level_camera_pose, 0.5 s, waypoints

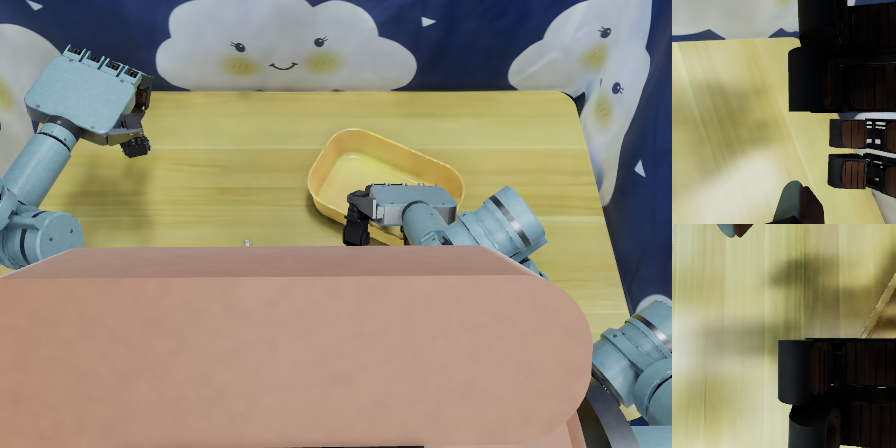R 69 775 334, -17 76 -63, -37 -64 -67, 141, tips -77 -43 123, -122 -199 96, -99 -215 89, -14 -81 61, 5 -92 52. L -292 679 497, -15 99 2, -10 -4 99, 21, tips -72 82 101, -70 109 105, -48 122 106, -12 82 60, 8 91 52. Camera 846, 1 90 44, 100 -1 0
R517694334483576437463436433141t500500500i500500500m500500500r500500500l500500500 L427670374485599502490496599021t500500500i500500500m500500500r500500500l500500500

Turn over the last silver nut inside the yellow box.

R517694335484575436462436434145t500499500i501501501m500501501 Li500499500r500500501
